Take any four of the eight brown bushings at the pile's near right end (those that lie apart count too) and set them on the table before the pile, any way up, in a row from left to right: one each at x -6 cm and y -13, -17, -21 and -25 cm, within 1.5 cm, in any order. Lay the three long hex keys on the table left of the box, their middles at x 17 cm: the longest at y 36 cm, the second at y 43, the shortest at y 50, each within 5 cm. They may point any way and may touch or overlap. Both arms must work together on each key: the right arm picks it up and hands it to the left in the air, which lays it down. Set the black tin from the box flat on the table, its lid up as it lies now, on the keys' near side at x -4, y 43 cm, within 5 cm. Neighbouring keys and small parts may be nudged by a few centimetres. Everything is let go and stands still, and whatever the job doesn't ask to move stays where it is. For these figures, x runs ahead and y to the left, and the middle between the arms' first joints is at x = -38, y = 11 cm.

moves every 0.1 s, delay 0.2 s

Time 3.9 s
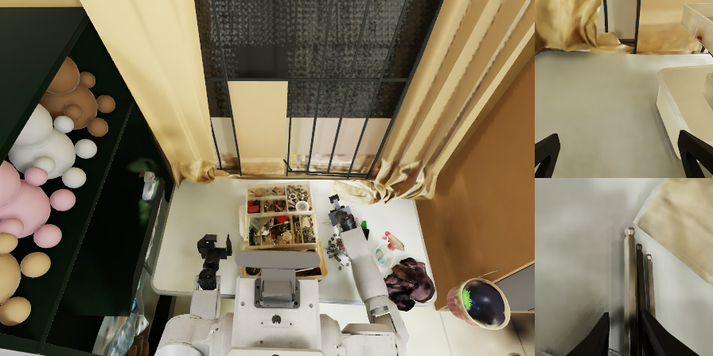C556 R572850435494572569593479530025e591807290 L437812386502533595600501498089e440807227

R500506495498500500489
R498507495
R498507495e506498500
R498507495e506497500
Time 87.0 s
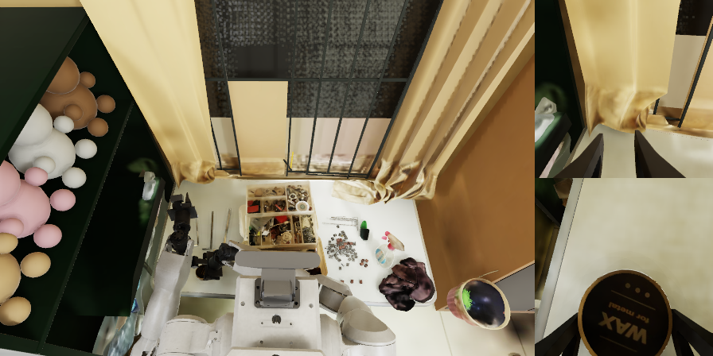C556 R421842356442581490484500599066e550806315 L408770411486517598599500514023e396805260

R498510495
R499508497
R499505499500500500520
R498502499500500501520
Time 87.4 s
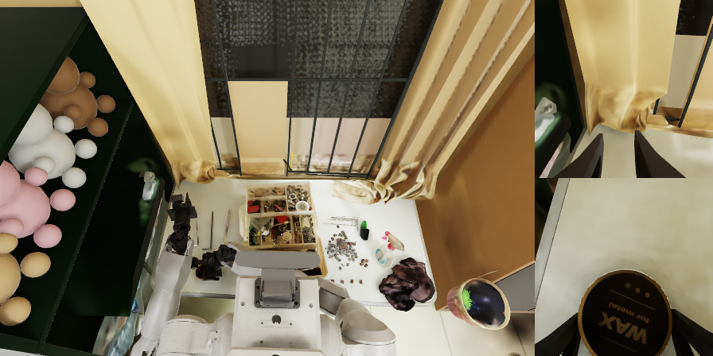C556 R420845356443581491484499599066e548806313 L408770411486517598599500514023e396805260

R498501498500500501515
R499502498
R499502498
R499501499
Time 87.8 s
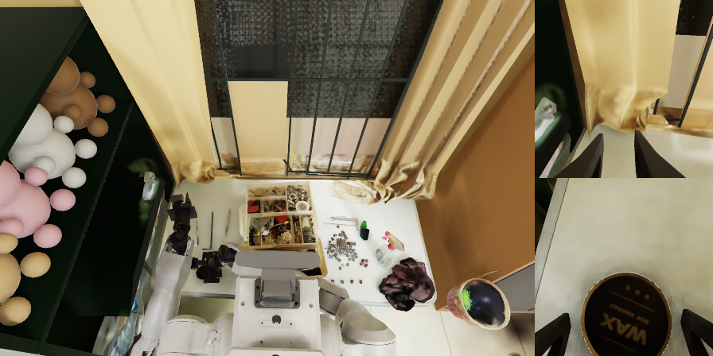C556 R420846356442581491484499599084e548807313 L408770411486517598599500514023e396805260

hold
R499502499
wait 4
R500493500
R500485500500500501500
R501467500499500504500
R503453500499500506500
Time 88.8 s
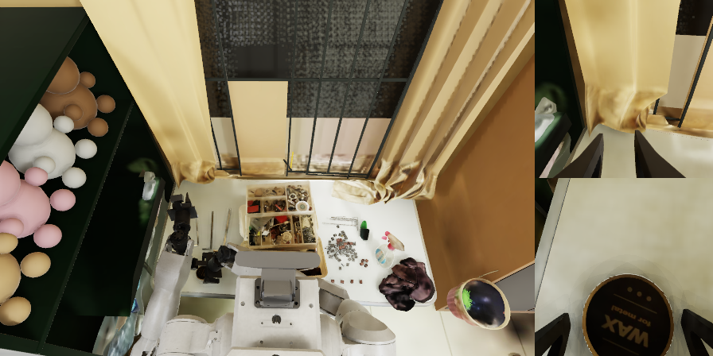C556 R419845355442581491484499599084e548807313 L408770411486517598599500514023e396805260

R514446501499500507500
R528450503499500506500
R538457503499500506500e533502495
R543463503499501505500e535503491
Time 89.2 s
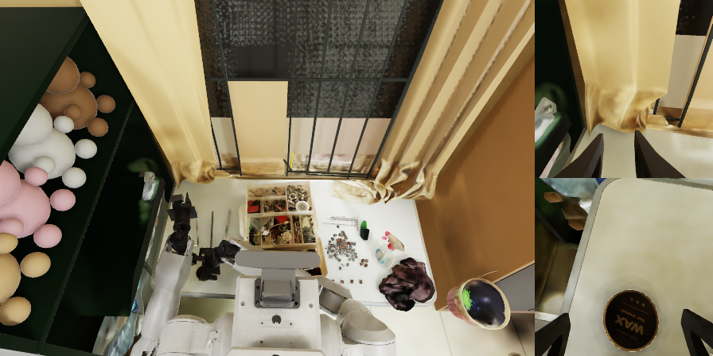C556 R420826354434575489483499599084e552806313 L408770411486517598599500514023e396805260

R538471501499501505500
R532478494498499504500
R524483497
R519486500500500502500
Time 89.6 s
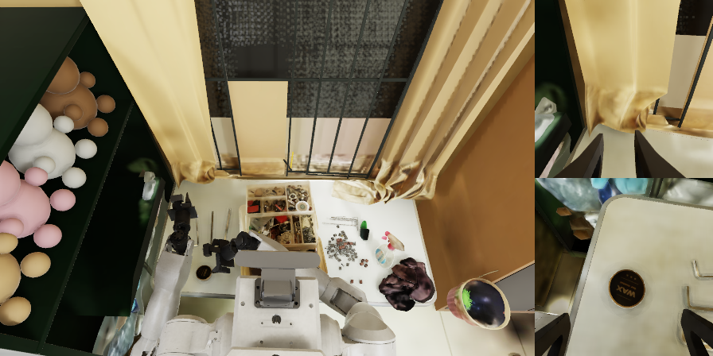C556 R435810356428569489484499599084e563806312 L408770411486517598599500514023e396805260

R511492499
R505498499
R502501498
R501502498
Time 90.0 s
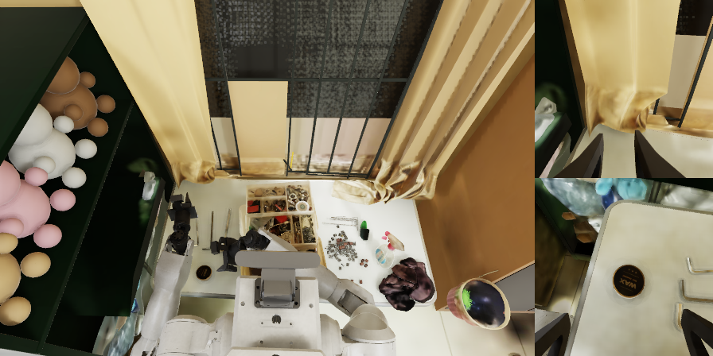C556 R440805356426566490484498599084e569806311 L408770411486517598599500514023e396805260

hold
hold
hold
hold
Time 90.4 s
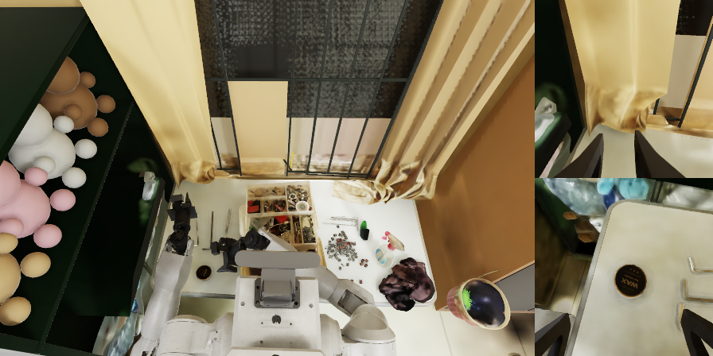C556 R440805355426567489484498599084e569806311 L408770411486517598599500514023e396805260

hold
hold
hold
hold
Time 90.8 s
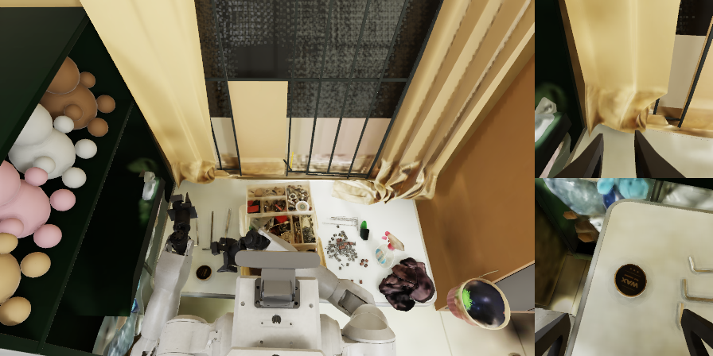C556 R441805355426567489484498599084e569806311 L408770411486517598599500514023e396805260

hold
hold
hold
hold
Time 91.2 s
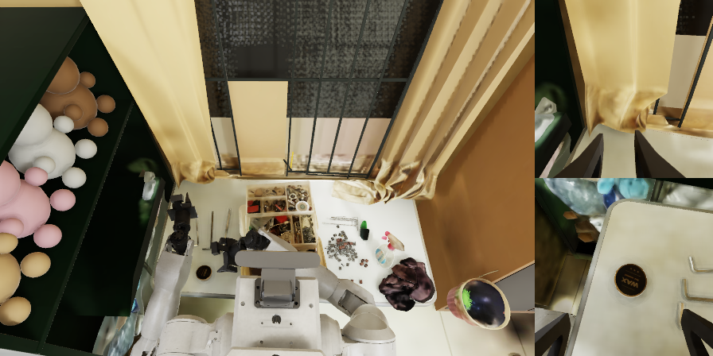C556 R441805355426567489484498599084e569806311 L408770411486517598599500514023e396805260

hold
hold
hold
hold
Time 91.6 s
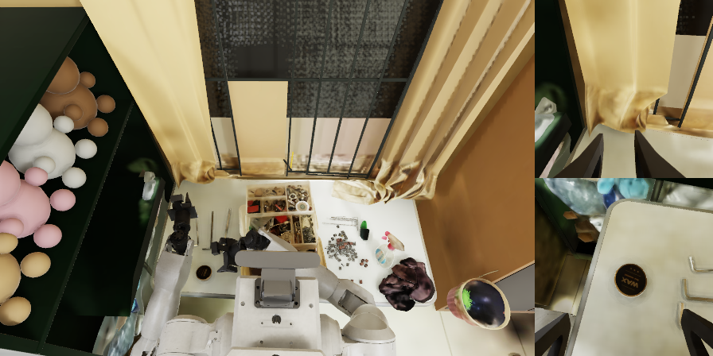C556 R441805355426567489484498599084e569806311 L408770411486517598599500514023e396805260

done
